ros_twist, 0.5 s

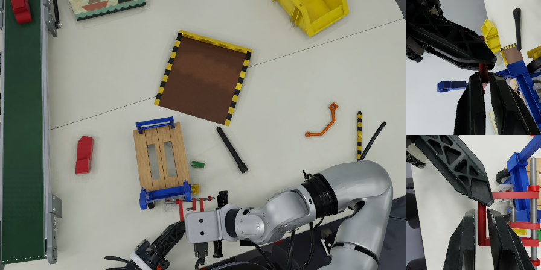R 201 14 102, 31 64 -70, 95 -23 21, 10. L 206 34 107, 48 -88 -1, 27 16 -95, 7. Camera 78 37 947, 32 -11 -94, -33 -94 0

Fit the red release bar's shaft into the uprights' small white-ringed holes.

right_twist: {linear: {x: -0.006, y: -0.009, z: 0.009}, angular: {x: 0.00, y: 0.00, z: 0.00}}
right_gripper: {position: 0.023}
left_twist: {linear: {x: -0.002, y: -0.003, z: 0.000}, angular: {x: 0.00, y: 0.00, z: -0.01}}
left_gripper: {position: 0.000}
